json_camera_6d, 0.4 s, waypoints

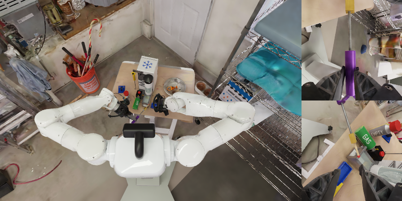R 27 36 1168, -45 11 88, -42 -90 -10, 30. L -109 129 1147, 67 58 46, 54 4 -84, 16. Camera 1199, 0 -45 -89
{"right": {"position": [0.027, 0.036, 1.168], "rotation": [-0.785, 0.420, -0.454, -0.422, -0.901, -0.103], "gripper": 0.030}, "left": {"position": [-0.109, 0.129, 1.147], "rotation": [0.500, -0.816, 0.289, 0.545, 0.036, -0.838], "gripper": 0.016}}

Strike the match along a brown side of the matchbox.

{"right": {"position": [0.113, 0.032, 1.226], "rotation": [-0.903, -0.280, -0.326, 0.150, -0.917, 0.370], "gripper": 0.062}, "left": {"position": [-0.083, 0.135, 1.166], "rotation": [0.706, -0.687, 0.172, 0.583, 0.425, -0.693], "gripper": 0.000}}
